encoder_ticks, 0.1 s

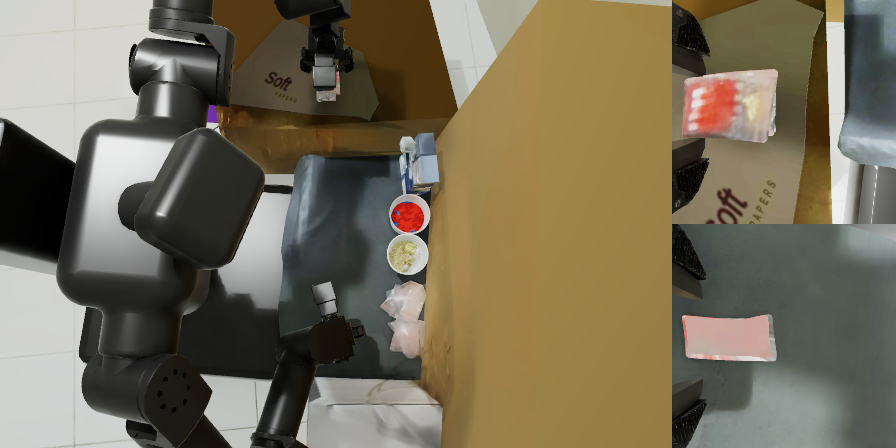R joints -37 -38 93 -102 22 51 49, 263 -151 40, -1 1 -100, 94 34 0, 66. L joints 3 112 -48 -127 19 25 -26, 196 489 233, 0 6 -100, -100 -8 -1, 52. Camera 263 -139 1436, -2 20 -98, 100 7 0
1624,1613,3106,884,2302,2626,2602,66,2078,3327,1500,603,2264,2328,1758,52

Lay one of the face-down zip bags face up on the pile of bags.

1628,1618,3105,898,2306,2628,2597,65,2139,3225,1531,645,2181,2414,1750,47
